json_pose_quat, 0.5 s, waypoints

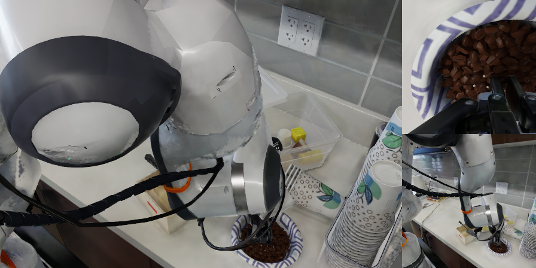R 418 -223 35, 7 -21 -97, 96 28 1, 9. Camera -32 -404 797, 56 45 -70, 63 -78 0
{"arm": {"position": [0.418, -0.223, 0.035], "rotation": [0.093, 0.595, 0.795, -0.064], "gripper": 0.009}}

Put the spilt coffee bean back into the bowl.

{"arm": {"position": [0.416, -0.227, 0.040], "rotation": [0.099, 0.595, 0.794, -0.073], "gripper": 0.000}}
